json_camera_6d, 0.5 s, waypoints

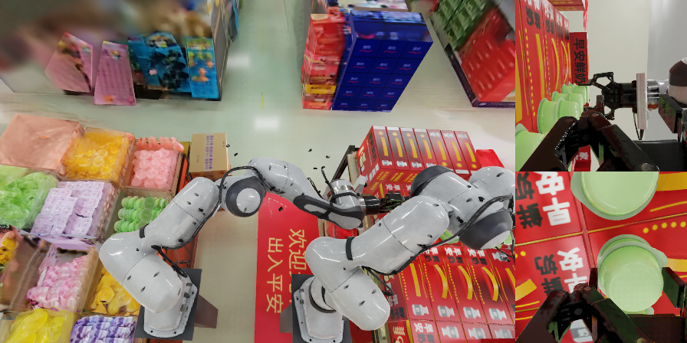R 874 244 1125, -2 51 86, 22 -84 50, 65. L 561 119 1089, 99 -8 7, 2 -51 -86, 59. Camera 1321, 1 -51 -86
{"right": {"position": [0.874, 0.244, 1.125], "rotation": [-0.975, -0.198, 0.099, 0.220, -0.836, 0.503], "gripper": 0.065}, "left": {"position": [0.561, 0.119, 1.089], "rotation": [-0.103, -0.857, 0.506, 0.016, -0.510, -0.860], "gripper": 0.059}}

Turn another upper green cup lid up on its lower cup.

{"right": {"position": [0.872, 0.222, 1.099], "rotation": [-0.976, -0.195, 0.098, 0.217, -0.836, 0.503], "gripper": 0.040}, "left": {"position": [0.561, 0.119, 1.089], "rotation": [-0.101, -0.857, 0.506, 0.017, -0.510, -0.860], "gripper": 0.059}}
